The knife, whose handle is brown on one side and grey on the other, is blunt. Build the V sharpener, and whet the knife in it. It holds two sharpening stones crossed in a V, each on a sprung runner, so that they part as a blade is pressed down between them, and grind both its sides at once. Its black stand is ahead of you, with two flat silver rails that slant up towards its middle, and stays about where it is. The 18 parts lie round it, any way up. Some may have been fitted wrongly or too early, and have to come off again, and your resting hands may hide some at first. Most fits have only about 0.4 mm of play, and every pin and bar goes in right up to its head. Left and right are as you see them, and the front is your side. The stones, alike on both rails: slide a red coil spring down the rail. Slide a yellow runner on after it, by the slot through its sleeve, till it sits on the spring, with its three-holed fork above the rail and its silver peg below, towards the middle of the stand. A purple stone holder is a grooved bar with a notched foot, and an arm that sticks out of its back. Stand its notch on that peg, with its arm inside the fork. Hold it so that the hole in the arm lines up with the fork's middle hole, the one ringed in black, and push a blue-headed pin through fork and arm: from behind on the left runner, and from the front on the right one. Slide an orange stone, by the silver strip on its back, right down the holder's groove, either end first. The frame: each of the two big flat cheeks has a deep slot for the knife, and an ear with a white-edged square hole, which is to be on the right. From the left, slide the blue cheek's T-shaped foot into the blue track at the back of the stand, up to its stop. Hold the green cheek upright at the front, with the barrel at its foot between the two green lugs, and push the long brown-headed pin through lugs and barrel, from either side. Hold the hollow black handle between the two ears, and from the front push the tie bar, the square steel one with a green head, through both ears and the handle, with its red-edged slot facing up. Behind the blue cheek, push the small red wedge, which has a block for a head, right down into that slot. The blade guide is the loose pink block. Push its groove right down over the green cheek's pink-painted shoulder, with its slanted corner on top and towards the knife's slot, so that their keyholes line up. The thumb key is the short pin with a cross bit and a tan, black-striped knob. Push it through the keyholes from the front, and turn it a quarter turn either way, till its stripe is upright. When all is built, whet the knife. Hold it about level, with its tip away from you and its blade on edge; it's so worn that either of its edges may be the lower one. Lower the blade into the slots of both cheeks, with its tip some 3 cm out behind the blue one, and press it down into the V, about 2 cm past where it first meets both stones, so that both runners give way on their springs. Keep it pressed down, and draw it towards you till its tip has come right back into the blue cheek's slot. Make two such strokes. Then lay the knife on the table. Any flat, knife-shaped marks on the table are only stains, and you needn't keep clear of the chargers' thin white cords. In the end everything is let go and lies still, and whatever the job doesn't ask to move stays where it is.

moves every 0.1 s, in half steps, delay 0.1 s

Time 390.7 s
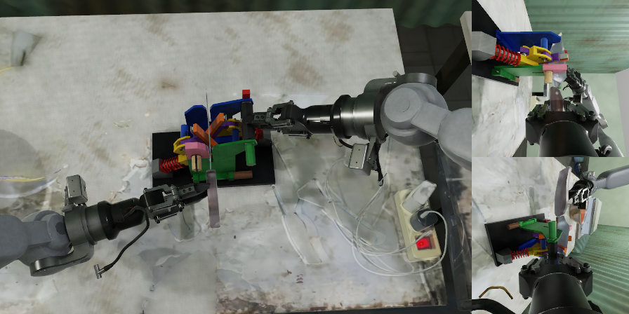C569 R502709347418553522445416499022e621626275 L491711318595500531499400502030e377633273

L502520500
L502522500
L500524500e517508519
L498526498e519508521
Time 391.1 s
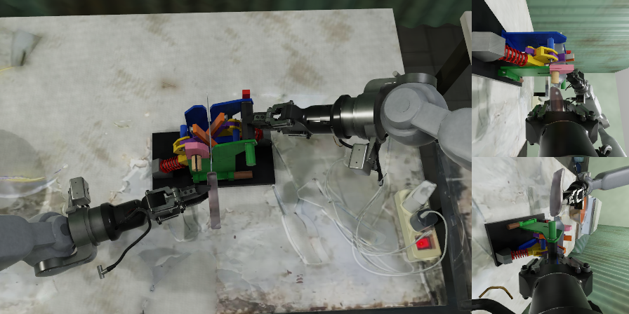C569 R502709347418553522445416499022e621626275 L492714318595499531499400501030e378636275

L499526496
L499526496
L499518496
L498510498
